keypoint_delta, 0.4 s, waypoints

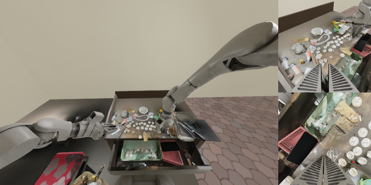R 184 639 377, 0 100 0, -63 0 78, 0. L -175 507 332, 51 71 49, 69 0 -72, 19. Base. Camera 662, -1 55 84, 100 2 0

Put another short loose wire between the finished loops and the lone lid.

R503500506498500500497500499 L500500500503500497497500504 B500500500
